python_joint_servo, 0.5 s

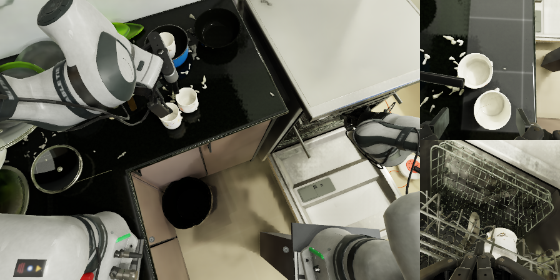R joints -72 94 30 -97 -40 188 96, 542 -523 -251, 53 24 -81, -69 67 -26, 1. L joints 1 -7 -21 -161 -43 160 83, 382 173 123, 11 -24 -96, -90 -44 1, 89. Camera 66 -2 718, 32 6 -94, 7 -100 -4
right.servo_j([-1.252, 1.633, 0.527, -1.699, -0.698, 3.289, 1.677])
right.gripper.move(0.001)
left.servo_j([0.010, -0.127, -0.358, -2.807, -0.744, 2.787, 1.443])
left.gripper.move(0.089)

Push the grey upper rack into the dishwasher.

right.servo_j([-1.186, 1.689, 0.582, -1.614, -0.575, 3.277, 1.605])
right.gripper.move(0.000)
left.servo_j([-0.019, -0.114, -0.363, -2.845, -0.814, 2.838, 1.500])
